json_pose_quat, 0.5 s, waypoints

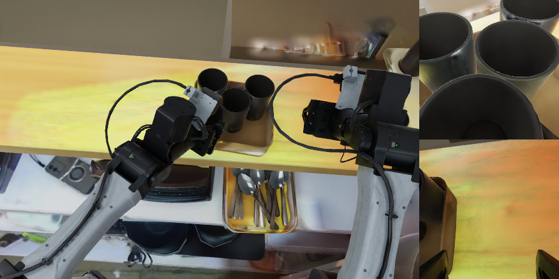R 368 -243 374, 66 11 -75, 0 -99 -15, 70. L 376 -3 316, 73 -45 -51, -52 -86 0, 70. Camera -3 5 942, 46 -2 -89, 5 -100 5
{"right": {"position": [0.368, -0.243, 0.374], "rotation": [0.069, -0.934, 0.027, -0.350], "gripper": 0.070}, "left": {"position": [0.376, -0.003, 0.316], "rotation": [0.135, 0.837, -0.233, 0.476], "gripper": 0.070}}

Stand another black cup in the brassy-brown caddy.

{"right": {"position": [0.368, -0.242, 0.374], "gripper": 0.065}, "left": {"rotation": [0.136, 0.837, -0.234, 0.476], "gripper": 0.083}}
